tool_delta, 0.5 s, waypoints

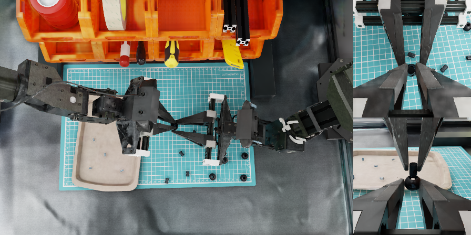R 26 728 116, -100 2 9, 9 -1 100, 14. L 9 701 117, 79 61 -7, -9 -1 -100, 6. Camera 800, 3 98 18, 100 -3 0

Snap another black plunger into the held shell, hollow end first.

R500500500500500500486 L506500500500502500494
